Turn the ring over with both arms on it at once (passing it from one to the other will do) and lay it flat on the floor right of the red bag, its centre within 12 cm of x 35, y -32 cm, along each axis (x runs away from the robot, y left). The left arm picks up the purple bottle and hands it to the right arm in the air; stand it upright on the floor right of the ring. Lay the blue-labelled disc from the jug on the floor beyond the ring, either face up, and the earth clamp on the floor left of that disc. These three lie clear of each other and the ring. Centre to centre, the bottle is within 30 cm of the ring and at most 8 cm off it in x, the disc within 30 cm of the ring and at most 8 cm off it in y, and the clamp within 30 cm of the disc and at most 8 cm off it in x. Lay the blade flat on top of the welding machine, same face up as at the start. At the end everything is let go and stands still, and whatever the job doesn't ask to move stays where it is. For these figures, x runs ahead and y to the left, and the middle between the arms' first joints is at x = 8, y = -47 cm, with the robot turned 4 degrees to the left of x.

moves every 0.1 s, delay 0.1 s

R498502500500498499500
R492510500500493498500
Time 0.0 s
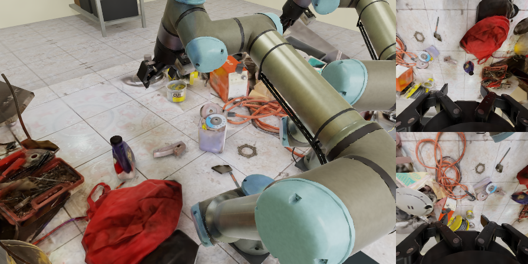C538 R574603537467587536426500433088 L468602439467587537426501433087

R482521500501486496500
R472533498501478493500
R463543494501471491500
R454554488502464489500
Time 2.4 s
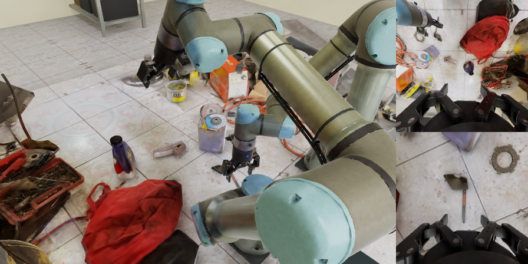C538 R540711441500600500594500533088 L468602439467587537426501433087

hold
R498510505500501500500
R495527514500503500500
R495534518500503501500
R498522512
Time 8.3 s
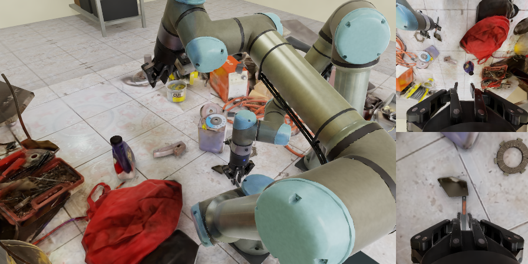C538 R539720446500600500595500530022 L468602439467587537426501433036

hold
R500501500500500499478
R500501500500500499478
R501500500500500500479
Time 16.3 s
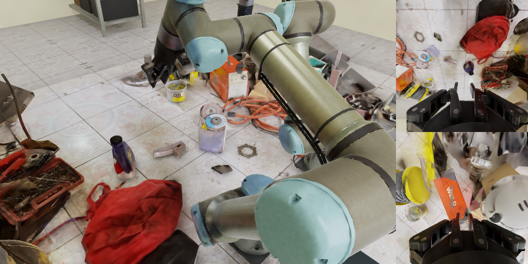C538 R559638627500600500600500495026 L468602439467587537426501433036

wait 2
R499501498
R495503493500503500500
R489508486500505500500
R483511477500508500500
R479516469500510500500
R476520461501512500500
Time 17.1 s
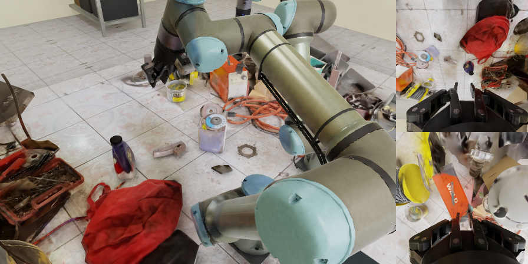C538 R554643619500600499599499486026 L468602439467587537426501433036

R474524453501514500500
R474528444501516500500
R476531436501517500500
R478535429501518500500
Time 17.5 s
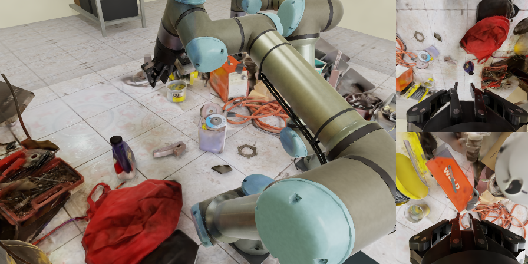C538 R545654599500600499594499467026 L468602439467587537426501433036

R482537423501519500500
R486540418501520500500
R491541413501519500500
R496542412500519500500
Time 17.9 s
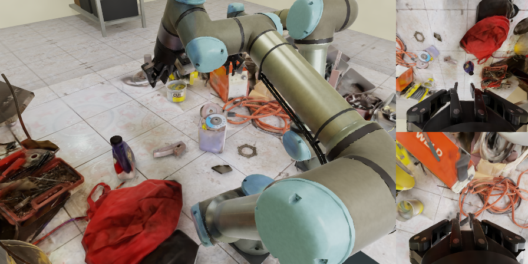C538 R540669569501600500583499445026 L468602439467587537426501433036

R502542411500519500500
R507541412501519501500
R512540414501518501500
R515537419501517500500
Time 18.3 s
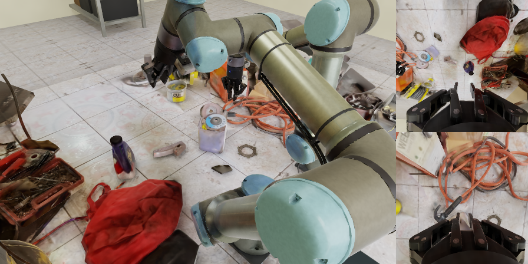C538 R542684536500600500568500427026 L468602439467587537426501433036

R518534426500515500500
R518530434501514500500
R518526444501512501500
R515521455501510500500
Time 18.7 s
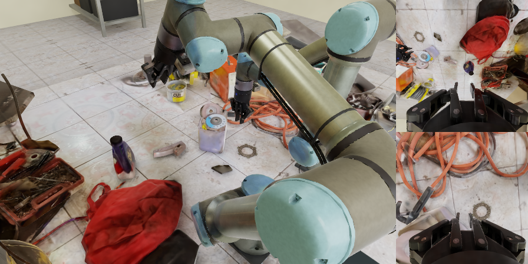C538 R549695513500600500555499416026 L468602439467587537426501433036

R513515467500507500500
R508509481500504500500
R503503492
hold
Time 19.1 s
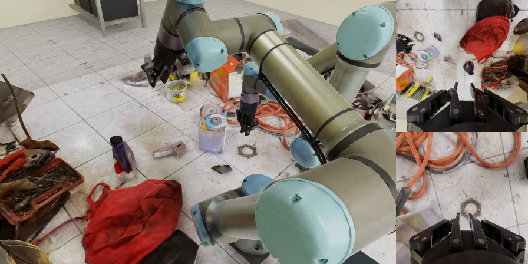C538 R553701502501600500548499412026 L468602439467587537426501433036

hold
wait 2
R499506502
R498521503
R498540503500499500500
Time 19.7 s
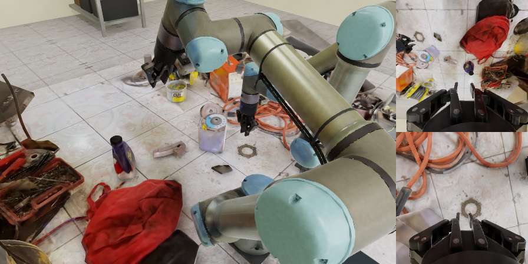C538 R553703502500600500548500412026 L468602439467587537426501433036

R499550501500498500500
R501548499
R502533497
R502516498
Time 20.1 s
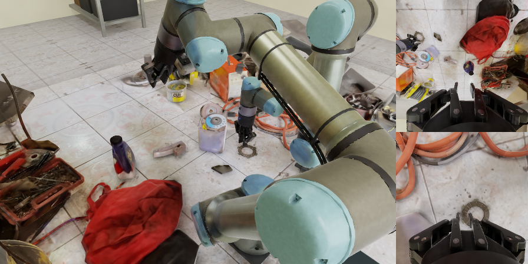C538 R553719502500600500549500413026 L468602439467587537426501433036

R501504499
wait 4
R500501500
hold
hold
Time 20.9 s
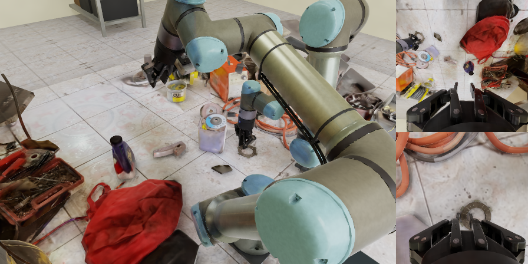C538 R553720502500600500549500413026 L468602439467587537426501433036

R500500500500499500474
R500500500500499500474
R500500500500500500475
R500500500500500500483
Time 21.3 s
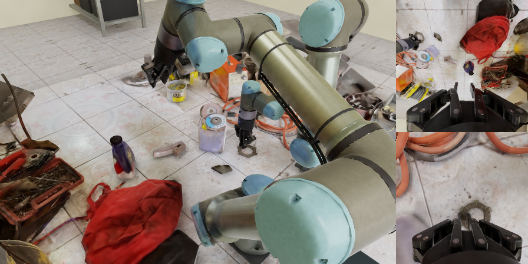C538 R553720502500600500550500413017 L468602439467587537426501433036

R500500500500500500483
R500500500500500500483
hold
hold
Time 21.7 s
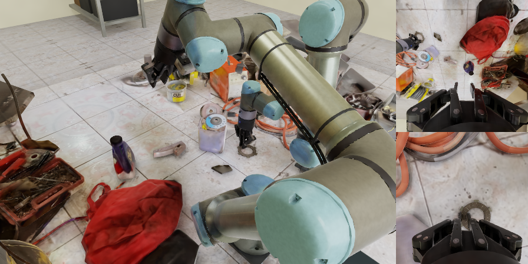C538 R553720502500600500550500413017 L468602439467587537426501433036

hold
hold
R496489498495498506490
R493478496491497513490
R491470494488496518490
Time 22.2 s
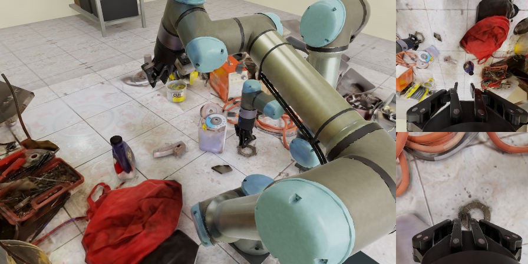C538 R551717501493600495551499414017 L468602439467587537426501433036

R492470493488497517490
R492470493487496517490
R491469493487496517490
R491469494488496518490
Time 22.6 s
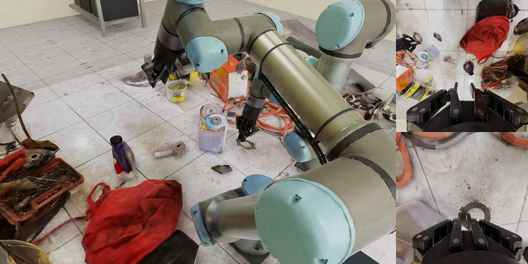C538 R549707499474595480555497417017 L468602439467587537426501433036

R491469494488497517490
R491469494488497517490
R490469494487496517490
R491469494488496517490
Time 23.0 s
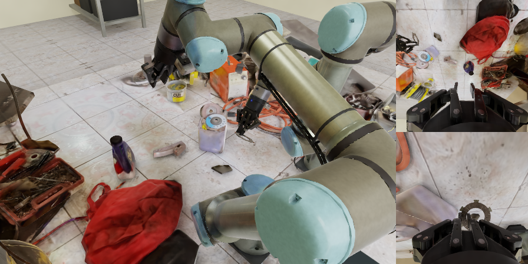C538 R545696497456582464559497420017 L468602439467587537426501433036

R491469494488496517490
R492468493488497517490
R491468494487497518490
R491468494487497518490
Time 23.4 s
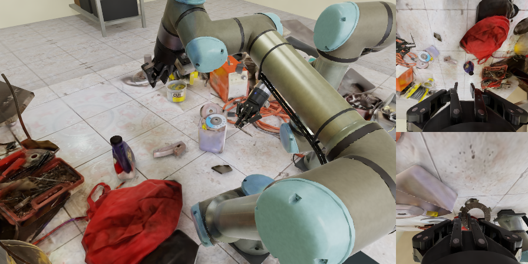C538 R542683494440562449564498423017 L468602439467587537426501433036

R491469494487496517490
R492469494488496517490
R492469494487496517490
R492468494487497518490
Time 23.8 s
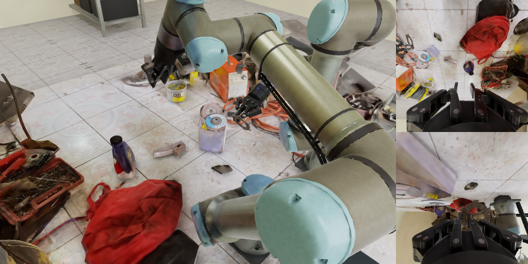C538 R538671492432538438568501427017 L468602439467587537426501433036

R492468494487496517490
R492468494488497517490
R492468494488496517490
R492468494487496517490
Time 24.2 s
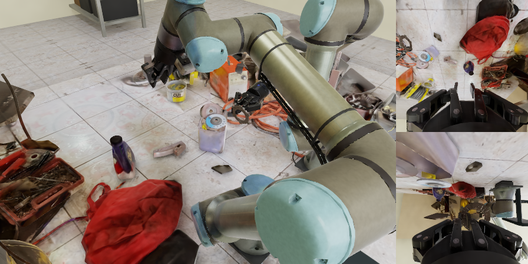C538 R536660490429512431570505429017 L468602439467587537426501433036

R492468494487496517490
R492468494487497517490
R492468494488497518490
R492468495488496518490
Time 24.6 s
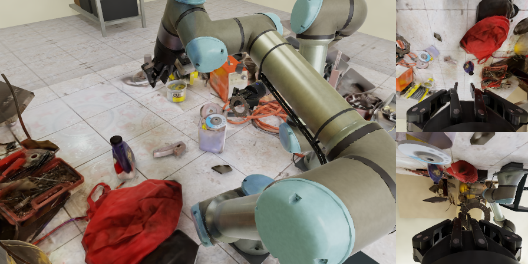C538 R533648488433484428572509431017 L468602439467587537426501433036

R493469494487496517490
R493469494487496517490
R493469494487496517490
R495480497492497511490
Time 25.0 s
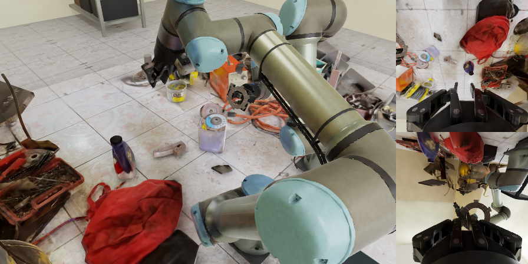C538 R530636486443459429572515433017 L468602439467587537426501433036

R498491498496499504490
hold
hold
hold
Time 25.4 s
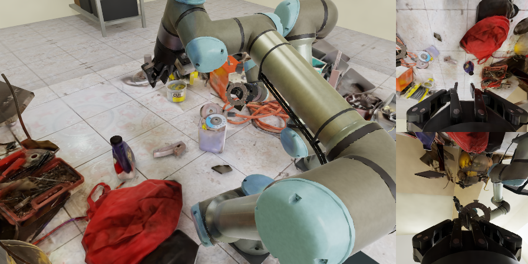C538 R529634485445455430572515433017 L468602439467587537426501433036

hold
L502502503500502500500
L507507512501506499500
L514515524503512498500
L523523535505519497500
L531529543507525498500
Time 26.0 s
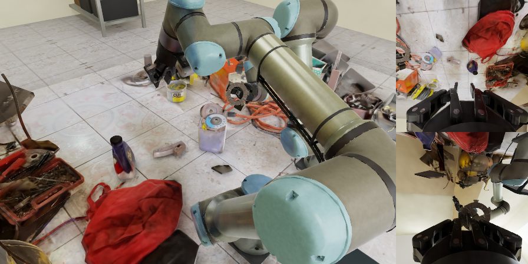C538 R529634485445455430573515433017 L473607446474586543418505443036

L539532547509530498500
L546533548511534499500
L553532544512537500500
L559530538515538501500
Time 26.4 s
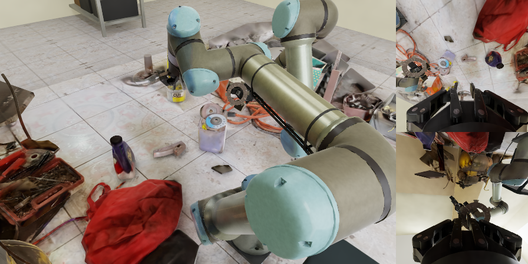C538 R529634485445455430573515433017 L489618463498580561402511482036

L563527530517538502500
L564524520519538503500
L564520510520536504500
L560516501520534504500
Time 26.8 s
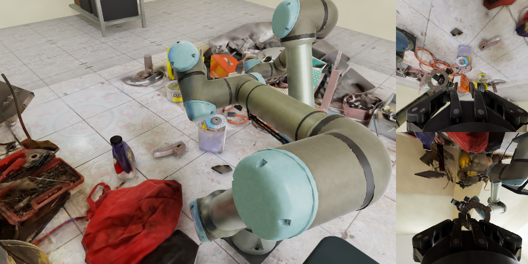C538 R529634485445455430573515433017 L512627472527564571405505532036

L556512494519530504500
L549510489518526504500
L541507486516521503500
L530505487512516502500
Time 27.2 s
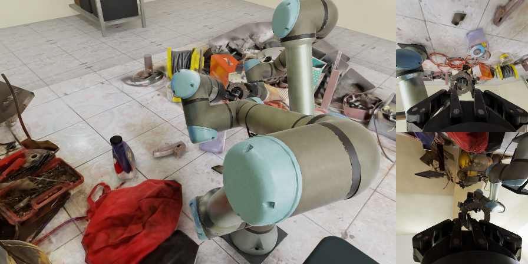C538 R529634485445455430573515433017 L529631469548551572420492559036

L518502491507510501500
L508501496503504500500
L502500499
hold
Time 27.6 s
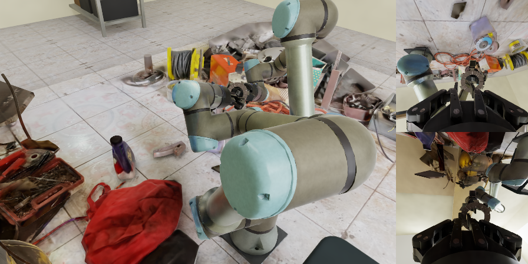C538 R529634485445455430573515433017 L535632466555545570427485567036

hold
hold
L504504506
L514512518
L524518528
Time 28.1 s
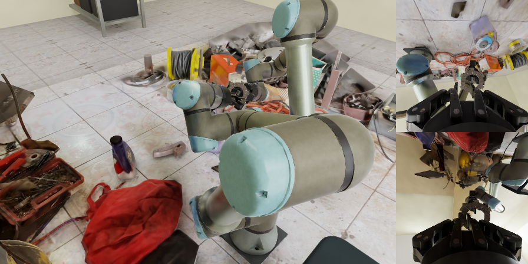C538 R529634485445455430573515433017 L536633469555545570427485567036

L523516525
L513508513
L503503504
hold
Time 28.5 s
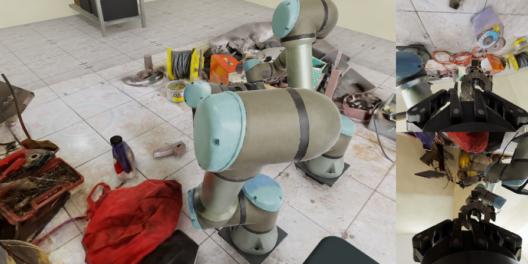C538 R529634485445455430573515433017 L542637475555545570427485567036

hold
hold
L500499500500500501464
L500499500500500501464
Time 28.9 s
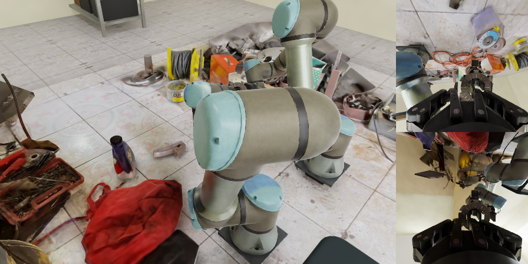C538 R529634485445455430573515433017 L542637475555545570427485567035

L500500500500500500465
L500500500500500500480
L501500499500500500483
L500500499500500500483
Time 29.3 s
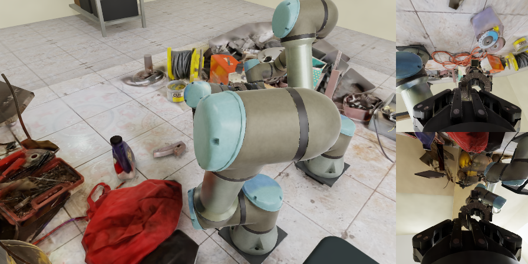C538 R530634485445454430573515433017 L542637475555545570427485567017

L501500500500500500483
hold
hold
hold
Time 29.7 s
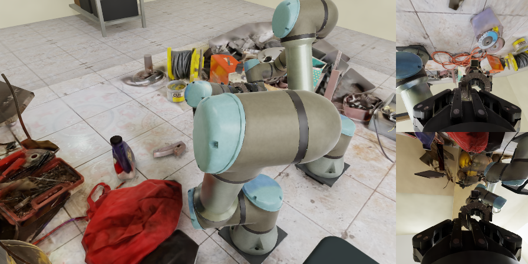C538 R530634485445454430573515433017 L542637475555546570427485567017

hold
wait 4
R500500501500500500520
R500500501500500500520
R500500501500500500520
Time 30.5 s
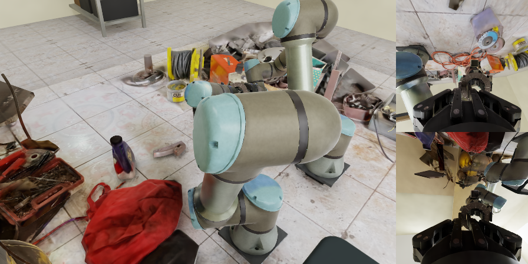C538 R530634485445454430573515433025 L542637475555546570427485567017

R500500500500500500511
hold
hold
L495485495
L491471491
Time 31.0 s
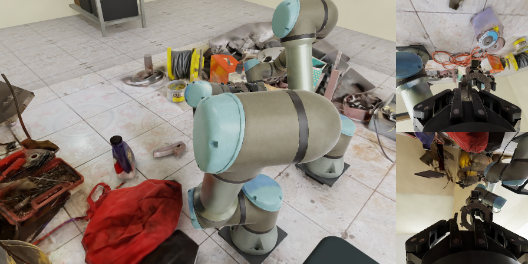C538 R530634485445454430573515433036 L542637475555546570427485567017

L487453486
L487448484
L491463489
L496485495
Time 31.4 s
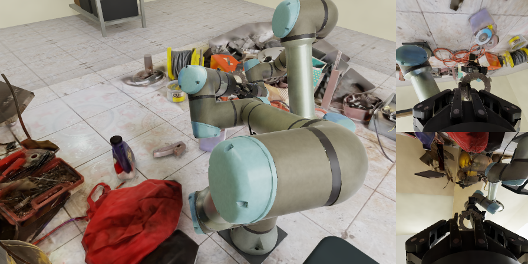C538 R530634485445454430573515433036 L538619470555546570427485567017

hold
hold
hold
hold
R500500500500500500540
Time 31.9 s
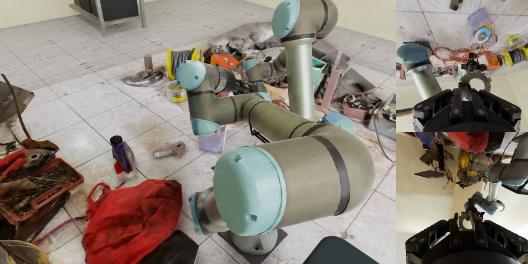C538 R530634485445454430573515433036 L538620470555546570427485567017

R500499500500500500540
R500499500500500500540
R500500500500500500538
R500500500501500500525
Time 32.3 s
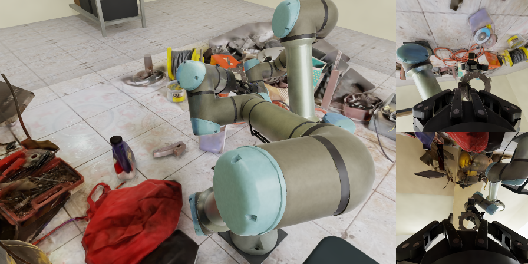C538 R530634485445454430573515433068 L538620470555546570427485567017

R500500500501500500513
hold
hold
R501501500
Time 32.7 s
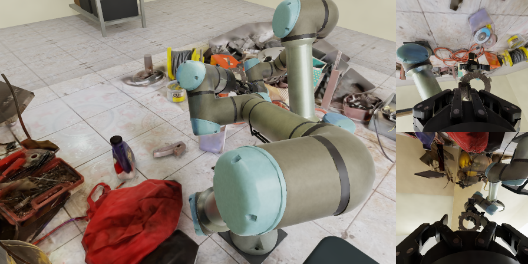C538 R530634485445455430573515433088 L538620470555546570427485567017

R504501498502497500500
R508501495505495498500
R512502492509492497500
R515504492512491495500
R518508492515489493500
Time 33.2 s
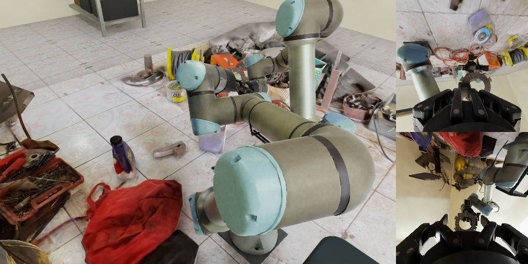C538 R533635483450464421579519441088 L538620470555546570427485567017

R519511495518489490500
R520514498520490487500
R519515503521492485500
R519517508522494482500
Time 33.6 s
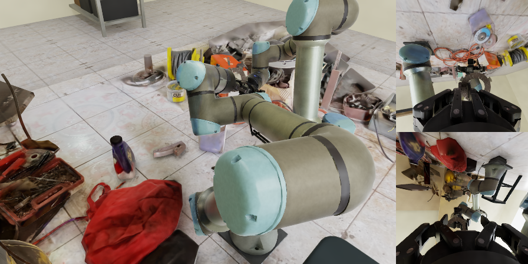C538 R540639482456488411587519455088 L538620470555546570427485567017

R517517514523496481500
R516516519524499480500
R515513523523502481500
R514510525521504483500
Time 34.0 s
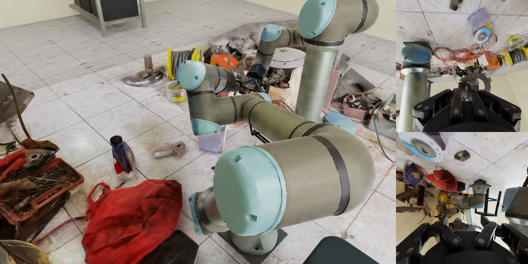C538 R546646488462529412592508463088 L538620470555546570427485567017

R512507525518505485500
R509504522515506487500
R507502518512505490500
R504500511507504494500
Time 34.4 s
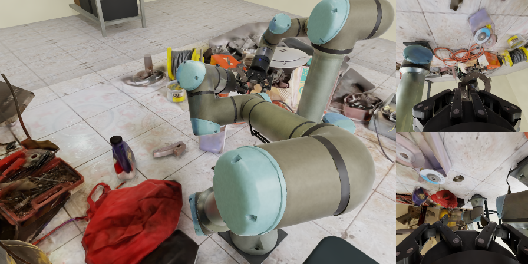C538 R550648496463550422591501458088 L538620470555546570427485567017

R502500505503501498500
hold
hold
hold
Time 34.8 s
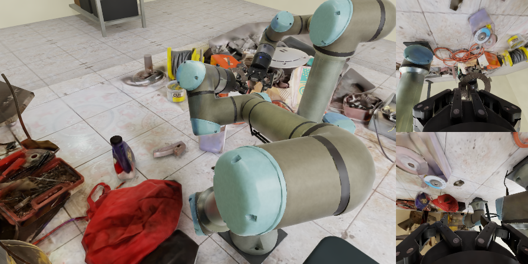C538 R550648498463555425590500456088 L538620470555546570427485567017

hold
L499508502499500501490
L495533504494500505490
L489568505488500512490
L483602499481501519490
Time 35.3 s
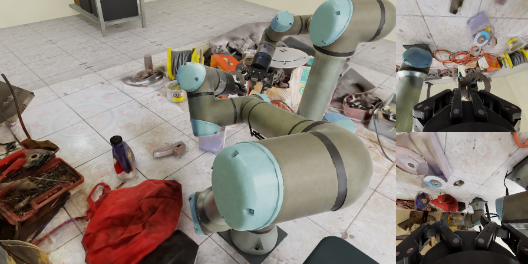C538 R551648498463555425590500456088 L536630471552553567428485568017

L479624487477504524490
L475635469473508528490
L471633452471512531490
L467621437470516532490
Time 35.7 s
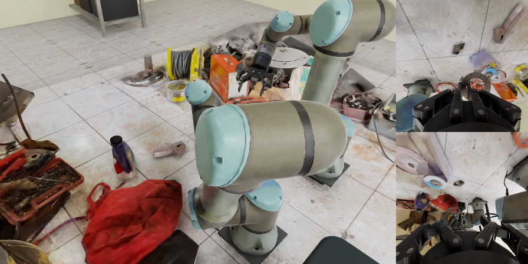C538 R551648498463555425590500456088 L528671464535582545437485576017

L464601431472519530490
L465577432475520526490
L470553444480517520490
L480530464487511512490
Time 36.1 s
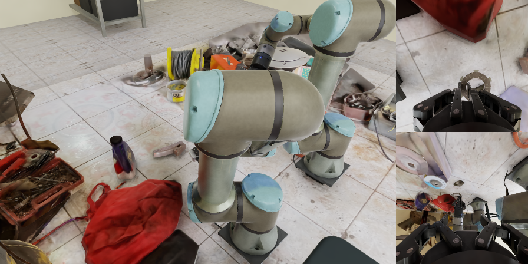C538 R551648498463555425590500456088 L514709437504600505463497593017

L491512484494505505490
L498503496
hold
hold
